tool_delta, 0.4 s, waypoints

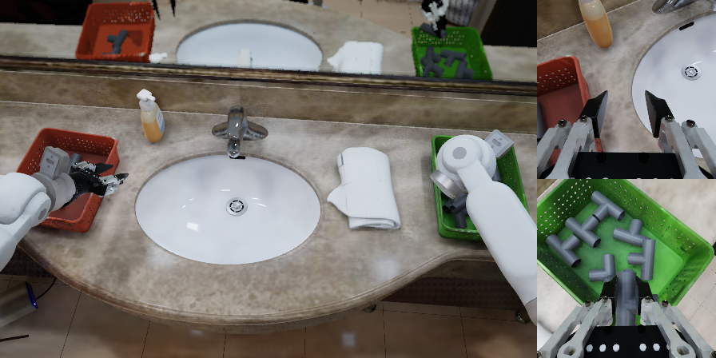R 472 895 556, 44 84 30, 57 -1 -82, 22. L -350 878 609, 30 66 69, 87 10 -48, 45. Camera 1001, 0 83 56, 100 0 0

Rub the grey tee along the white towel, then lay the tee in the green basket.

R502500499500501500493 L468421489508497487501
